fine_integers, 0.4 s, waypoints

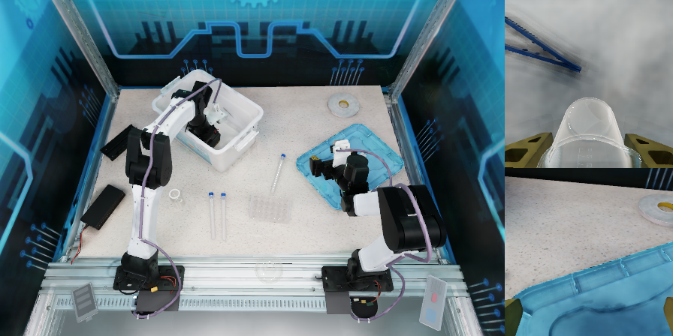R 382 -253 86, 90 20 -38, 23 -97 3, 93. L 475 165 49, 14 -12 -98, -65 -76 0, 45. Camera -169 0 953, 50 0 -87, 0 -100 0
38231,-25304,8647,-25077,-3209,-16868,9300,47520,16475,4861,28775,-10641,2726,4484

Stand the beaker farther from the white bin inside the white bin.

38239,-25295,8671,-25066,-3215,-16877,9300,47658,16339,4403,28690,-10717,2738,2781
